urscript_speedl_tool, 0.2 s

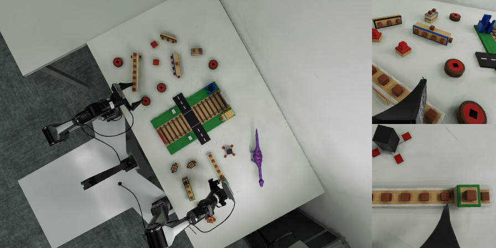R 191 1245 -271, 43 87 25, 49 1 -87, 55. L -254 1214 213, 79 41 45, 54 -12 -84, 100. Camera 1331, 0 100 4, 100 0 0

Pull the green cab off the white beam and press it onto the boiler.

speedl(in_tool([0.002, -0.002, 0.002, 0.00, 0.00, 0.00]), a=5) # right
rq_move(114) # right
speedl(in_tool([0.000, 0.000, 0.000, 0.00, 0.00, 0.00]), a=5) # left
rq_move(0) # left
